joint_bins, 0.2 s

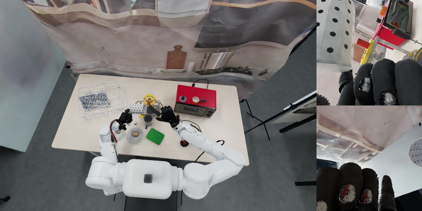R joints -47 -30 16 -117 -76 29 -34, 425 -17 366, 55 69 -48, -29 -38 -88, 87, tips -55 -94 194, -52 -223 194, -4 -127 90, 6 -125 86, 10 -126 69. L joints 100 -91 -108 -112 -11 34 -40, 433 159 285, 28 -73 63, 70 -29 -65, 62, tips -50 114 192, -38 192 188, -11 134 94, -1 132 79, 10 126 67. Camera -47 -36 1305, 46 2 -89, 7 -100 1

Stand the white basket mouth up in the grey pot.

128 128 128 128 128 128 128 254 128 128 128 128 128 128 128 128 128 128 128 128 128 128 128 132 121 132 124 128 127 132 55 128 128 128 128 128 128 128 128 128 128 128 128 128 128 128
